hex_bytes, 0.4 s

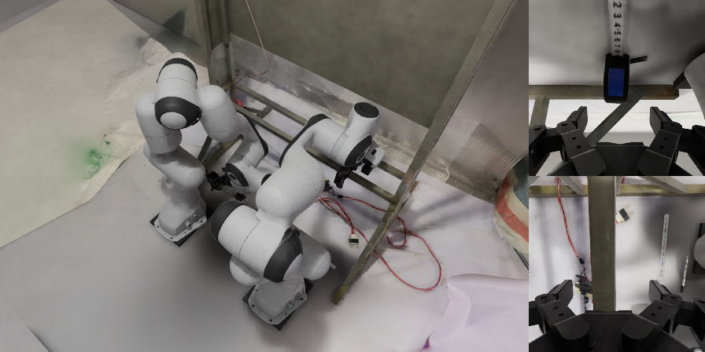R 280 1056 746, 2 100 3, -63 3 -78, 85. L -195 1297 924, -63 57 52, -63 0 -77, 70. Camera 1383, 0 82 58, 100 0 0

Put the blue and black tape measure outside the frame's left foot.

80080080080080080000487F7DE94A8008008002D3
